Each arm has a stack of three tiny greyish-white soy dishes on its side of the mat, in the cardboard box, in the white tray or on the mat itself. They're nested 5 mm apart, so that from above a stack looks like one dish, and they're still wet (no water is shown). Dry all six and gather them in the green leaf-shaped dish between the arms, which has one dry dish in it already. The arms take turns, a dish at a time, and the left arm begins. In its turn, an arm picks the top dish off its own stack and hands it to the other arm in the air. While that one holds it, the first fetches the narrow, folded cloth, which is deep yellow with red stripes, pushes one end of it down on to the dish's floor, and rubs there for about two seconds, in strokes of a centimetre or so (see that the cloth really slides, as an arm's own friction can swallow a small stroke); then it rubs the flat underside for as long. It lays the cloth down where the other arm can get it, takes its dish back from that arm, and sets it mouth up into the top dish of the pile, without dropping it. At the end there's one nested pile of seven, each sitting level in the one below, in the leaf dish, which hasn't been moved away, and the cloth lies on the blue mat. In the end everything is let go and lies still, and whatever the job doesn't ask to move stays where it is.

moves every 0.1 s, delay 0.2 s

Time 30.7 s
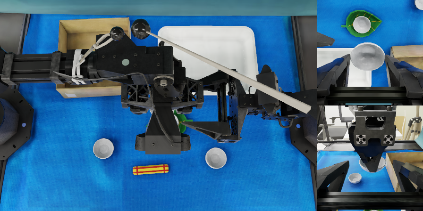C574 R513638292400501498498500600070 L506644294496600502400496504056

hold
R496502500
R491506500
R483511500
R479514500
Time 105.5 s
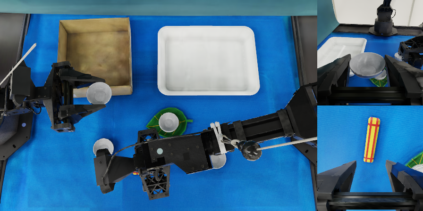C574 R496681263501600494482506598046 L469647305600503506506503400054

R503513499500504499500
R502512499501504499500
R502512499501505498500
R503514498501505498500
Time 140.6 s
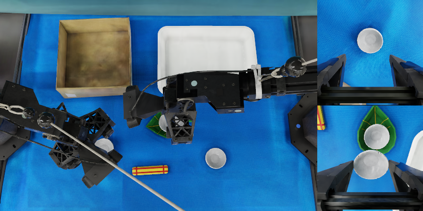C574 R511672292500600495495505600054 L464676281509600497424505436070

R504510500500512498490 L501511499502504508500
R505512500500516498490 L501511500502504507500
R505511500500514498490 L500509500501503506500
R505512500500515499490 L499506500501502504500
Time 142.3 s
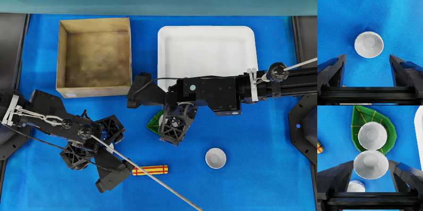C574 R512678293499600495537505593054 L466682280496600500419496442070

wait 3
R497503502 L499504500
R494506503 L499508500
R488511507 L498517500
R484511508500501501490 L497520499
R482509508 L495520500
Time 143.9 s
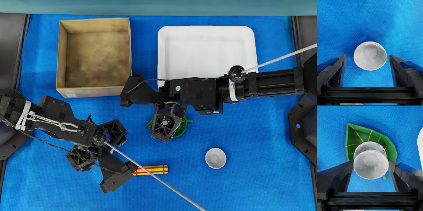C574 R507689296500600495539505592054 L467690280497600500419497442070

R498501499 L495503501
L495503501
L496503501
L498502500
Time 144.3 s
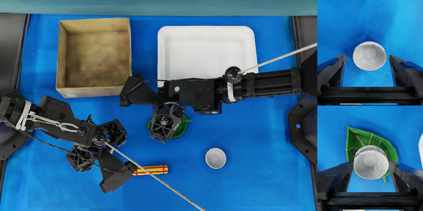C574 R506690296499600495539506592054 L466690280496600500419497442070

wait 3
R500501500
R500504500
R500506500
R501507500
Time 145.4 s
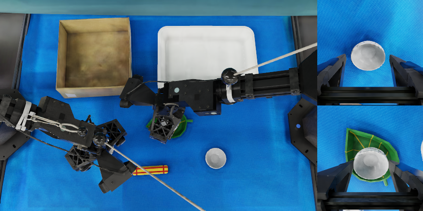C574 R506691296498600495539506592054 L466691280496600500419496442070

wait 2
R500501500500500499514
R500501500500500499514
R500501500500500499513
R499498500
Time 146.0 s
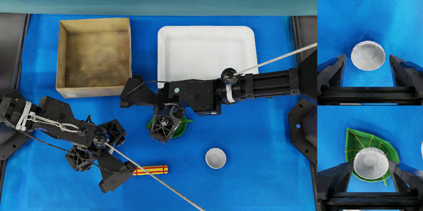C574 R507692296499600494539506592060 L466691280496600500419496442070

R498497500
R499498501
R498498500
R498494500 L499500500500501500460
R498489500 L499500501500501500460
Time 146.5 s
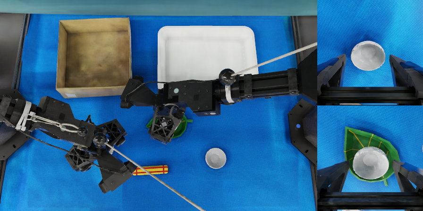C574 R507692296500600494539505592068 L466691280496600500419496442070

R499475500501499505500 L499500500500500500460
R501461499501499510500 L500499500500500500460
R501467499501499509500 L500500500500500500460
R504468497501498510500 L500499500500501500460
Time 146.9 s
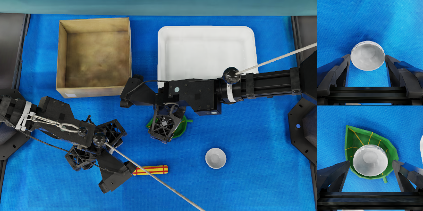C574 R507689296498600495539506592068 L466691280496600500419497442056

R508466497501497512500
R510460495501496514500
R510458494501495516500
R511459493501495517500
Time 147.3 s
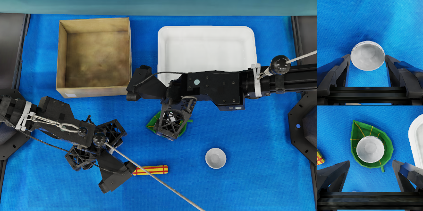C574 R508679296488599495537509593068 L466691280496600500419497442056

R509464494501496515500
R508470494502496517500 L500496500
R507475493502495519500 L501492500
R505482493503494522500 L502481500500502499490
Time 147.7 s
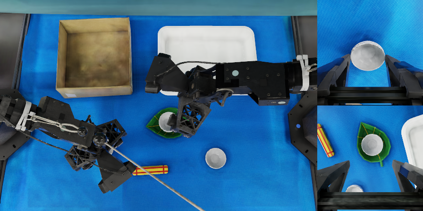C574 R512663296467594496530514594068 L465691280495600500418496442056

R503488494503494523500 L505471500499505498490
R502493494504495521500 L509462501499508498490
R502495495503495519500 L513457502499510498490
R502497494502496515500 L513463503500508498490
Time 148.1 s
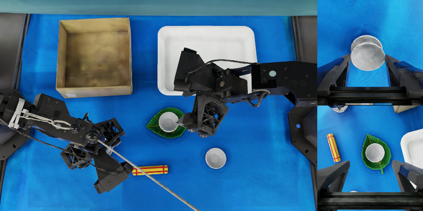C574 R513655295444583497520517596068 L465685280494600501416495447056

R501497495502497514500 L514462505500507498490
R501498496503497514500 L516460506499509498490
R502498495503497514500 L517459506499509498490
R502497495503497515500 L522462509499509498490
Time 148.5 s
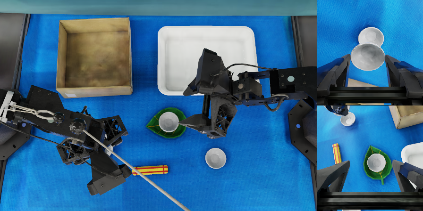C574 R514653295429570498513516598068 L468673280494600501409495458056

R502497494503496516500 L527465511499510498490
R501498495503497514500 L527470510499508498490
R502499496502498514500 L531477513500507499490
R502499496502498514500 L535480513500509500490
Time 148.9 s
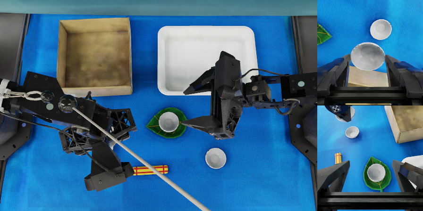C574 R514650294417556498507513599068 L474661282495600502404496471056

R502499496502497514500 L536482515500509500490
R502499495504496514500 L537482517500509499490
R502499495505496514500 L538481516499509499490
R503499496504498514500 L537482516499509499490
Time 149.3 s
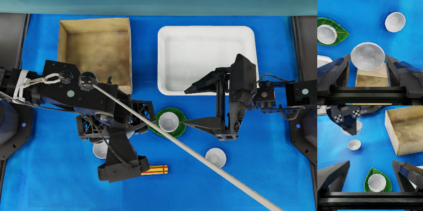C574 R515648294408540499504512599068 L485655286495600502401495484056

R502500497504499515500 L537481516500508499490
R502501497504499516500 L538480516500509499490
R501502496503498513500 L531483514500507499490
R495503496503498512500 L524486512499505498490
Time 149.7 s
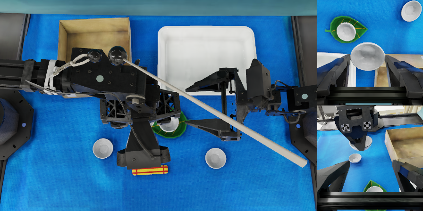C574 R515644294402521499500505600068 L497649290495600503400495497056

R489504496503499513500 L520488510499504498490
R480506497502499509500 L514490507
R476506497501499505500 L507493505
R477503497 L504494503
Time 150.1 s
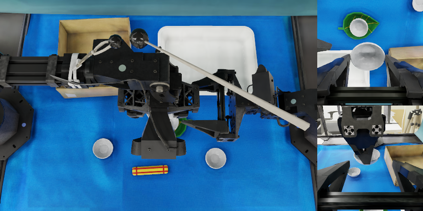C574 R513643294400505499499501600068 L505646293495600503400495505056

R480502497 L503495502
R483502497 L503495503
R484501496 L503495503
R486502496 L502496503
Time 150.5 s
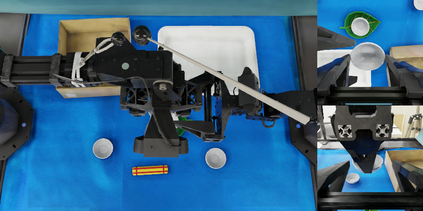C574 R506644294400502499499500600068 L506645293496600503400495505056

R488502496 L501498502
R491503496
R492503496
R491503496
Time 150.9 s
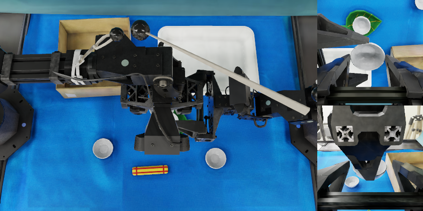C574 R502644294400501499499500600068 L506645294496600502400496505056

R490502495
R493503496
R496502496
R497502496
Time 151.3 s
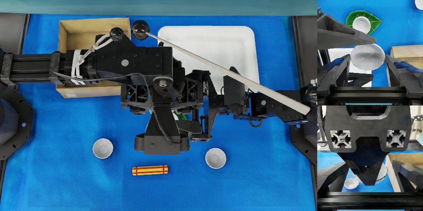C574 R500644294400501499499500600068 L506645294496600502400496505056

R498502496
R498503496
R498502496
R498501496
R499500498
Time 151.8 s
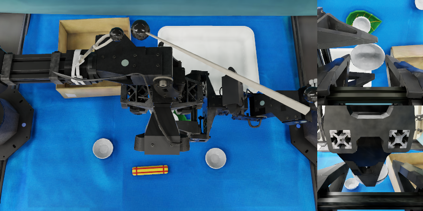C574 R499644294400502498498500600068 L506645294496600502400496505056

hold
hold
hold
R500501500500500501460
R500500499500500501460
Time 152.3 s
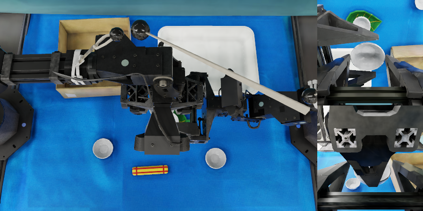C574 R499644293400502498498500600068 L506645294496600502400496505056

R500500500500500500460
R500500499500499500460
R500500500500500500460
R500500499500500500460
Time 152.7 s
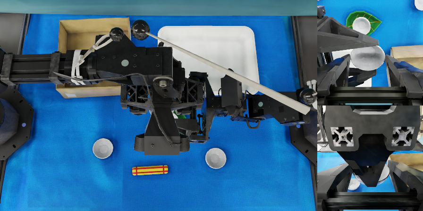C574 R499644293400501498498500600053 L506645293496600502400496505056

L501499501501500500514
L501499501501500500513
L501500501500500500512
L500501499
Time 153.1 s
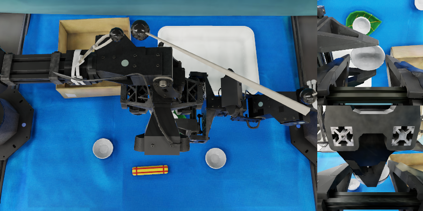C574 R499644293400501498498500600053 L506644294497600503400497504061

hold
hold
hold
R501500502 L500497500
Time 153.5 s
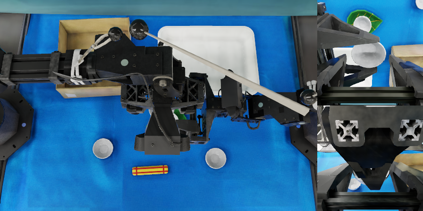C574 R499644292400501497497500600053 L506644294497600503400497505068

R502500502 L499493500
R511500503 L499488500500497500500
R520500504499501500490 L499484499500495500500
R533500508 L497490495500490501500
R540500510499503500490 L496496491500486501500
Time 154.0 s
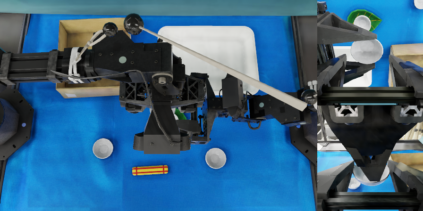C574 R500645292400501497497500600053 L506640294497600502400497503068

R537500511499503500490 L496501490500487500500
R537502509500503500490 L495504484500487500500
R541503510500504500490 L493508480500485500500
R539503510500504500490 L492507478500486500500
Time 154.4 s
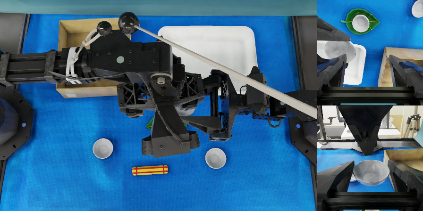C574 R512644295400501500500501600053 L505639293496600502401496487068

R540503510500504500490 L491508476500485500500
R542504511500504499490 L490509474500482500500
R533505509500503498490 L492507479500487499500
R524507508500503498490 L491508477500486499478
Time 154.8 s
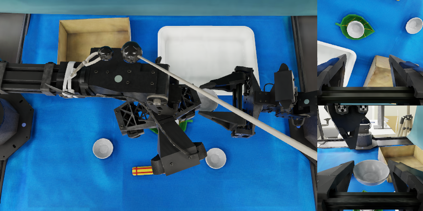C574 R525643297400499503503501600053 L503643287495600501405496468068

R519508505500502498490 L490510474500482499478
R513508503 L489513471500479499487
R508508503 L489515470500479500500
R504508502 L491519476500478500500
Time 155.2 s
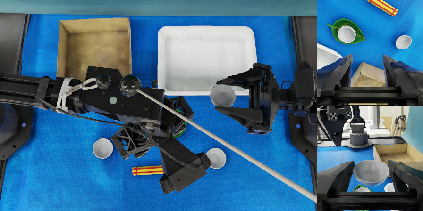C574 R533643300400499506506500600053 L500647279495600500415496448047

R503508502 L492523482500478499500
R502507502 L494528489500478499500
R502508501 L495531492500478499500
R501506501 L495532493500478500500
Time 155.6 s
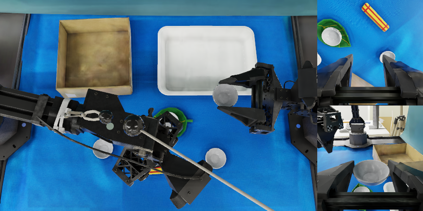C574 R534643300400499506506500600053 L497654272495600499433496426047

R501503501 L495535493501478500500
R501503500 L495537492501478501500
R500501501 L495539493501478501500
L495539493501479501500
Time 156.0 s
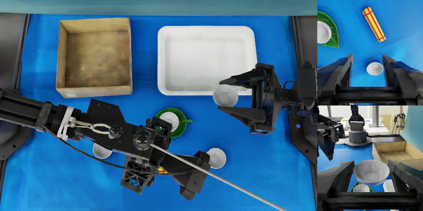C574 R534644300400500506506500600053 L496664271497600497457496410047

L495535495501481501500
L495529496501486501500
L495524496501489501500
L495522497501491501500
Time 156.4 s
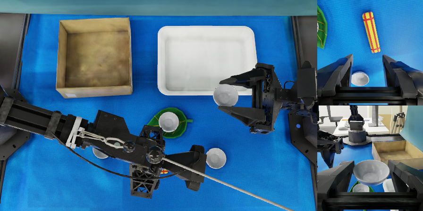C574 R534645300400501507507500600053 L494675269498600496481496402047

L495519497501492502500
L495518498501493502500
L495515498501494501500
L495512498501496501500
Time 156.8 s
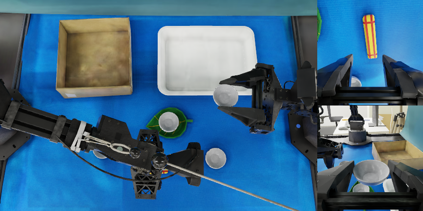C574 R534645300400501507507500600053 L494680268498600496493496400047

L495513498501496501500
L495514498501495502500
L495514499501495502500
L495510499501497501500
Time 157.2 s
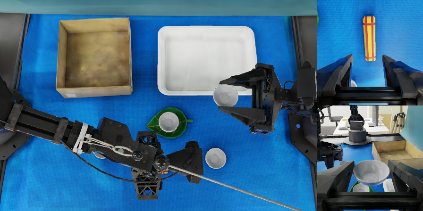C574 R534645300400501507507500600053 L493682267499600495499495400047

L495508499
L496506499
L495506499
L495506500
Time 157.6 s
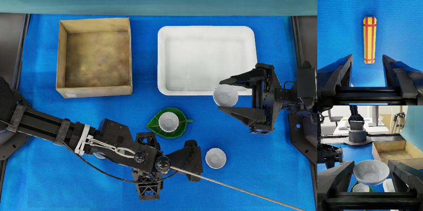C574 R534645300400501507507500600053 L493684267499600495503495400047

L496505500
L498503500
hold
hold
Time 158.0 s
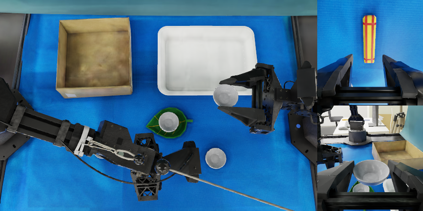C574 R534645300400501507507500600053 L492685267498600496503496400047

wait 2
L500505500
L500509499
L499513499500501500500
L499514498
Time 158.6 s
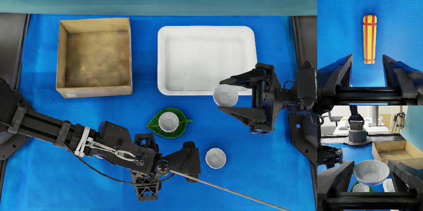C574 R534645300400501507507500600053 L492686267498600496503496400047

L499513498
L500510499
L500508499
L500505499
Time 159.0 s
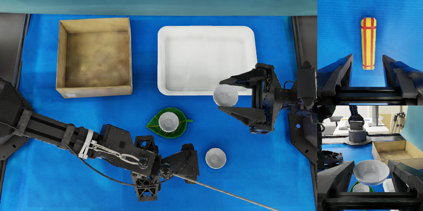C574 R534645300400501507507500600053 L492691266498600496503496400047

L499506499
L500506500
L499508499
L499505499
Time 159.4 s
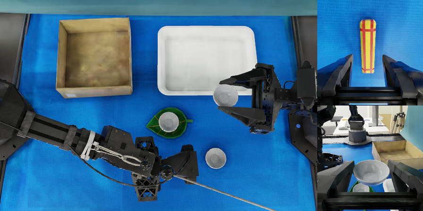C574 R534645300400501507507500600053 L492693266498600496503496400047

L500502500
hold
hold
hold
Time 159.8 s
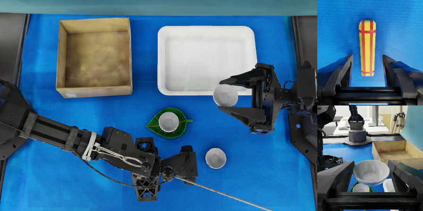C574 R534645300400501507507500600053 L492695266498600496502496400047

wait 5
L500500500500501500460
L501499499499501500460
L500500500500501500468
L500500500500500500480
L500500500500500500480
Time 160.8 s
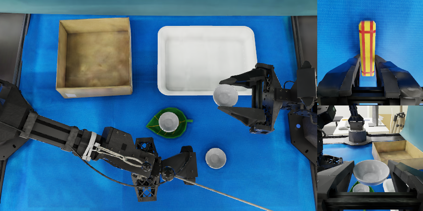C574 R534645300400501507507500600053 L492695266498600496502496400021

L501499501500500500480
L500495500
L500490500499500499490
L502477501498500494490
L505463502497500489490
L508451504495500482490
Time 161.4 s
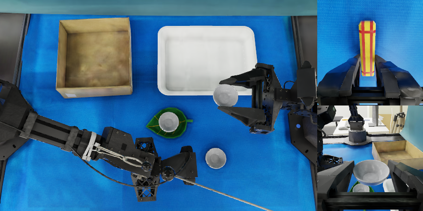C574 R534645300400501507507500600053 L491694266497600496502496400021

L511446507494500478490
L512445510494500476490
L512446511494500476490
L512446510495500476490
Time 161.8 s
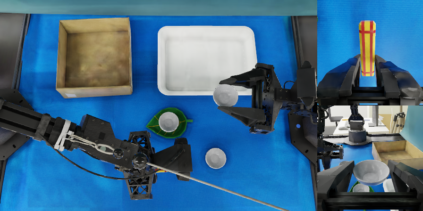C574 R534645300400501507507500600053 L493681267517598491500491400021

L512447510495500476490
L515449514496499476490
L518452518497499476490
L523458523499498476490
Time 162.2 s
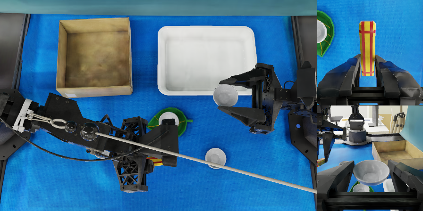C574 R534645300400501507507500600053 L496664270543589485496485401021

L527462527500498475490
L530464530501498475490
L530464532502497475490
L530464531503497475490
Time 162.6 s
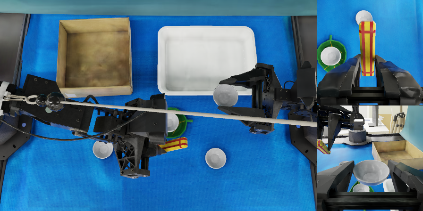C574 R534645300400501507507500600053 L504651278566574485493486401021

L530463530504497475490
L530465530504496475490
L531467531504496475490
L534479528505496476490
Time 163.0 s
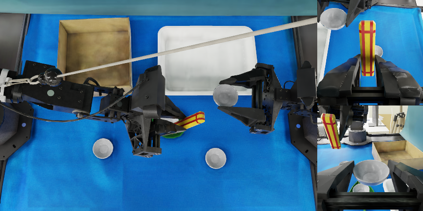C574 R534645300400501507507500600053 L514640288585552490493492401021

L534486525504496479490
L528491519502497484490
L525492515502497486490
L523493512502498488490
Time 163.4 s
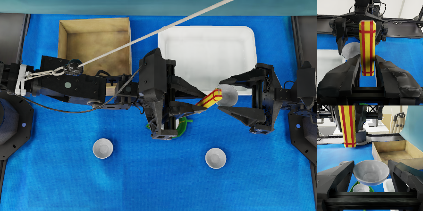C574 R534645300400501507507500600053 L524634297595530496496499400021

L521494510501498489490
L517494510501498490490
L515494509501498491490
L512494507501499493490
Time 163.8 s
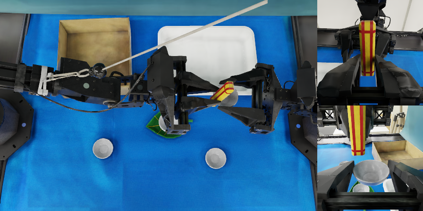C574 R534645300400501507507500600053 L530635300598518498498501400021

L511494507501499494490
L510493508501499494490
L511493508501499494490
L511493507501499494490
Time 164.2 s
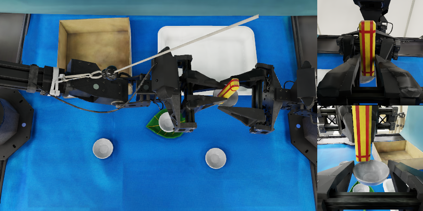C574 R534645300400501507507500600053 L534635301599512499498503400021

L508494506500499495490
L505492504500499496490
L503493504
L503493503
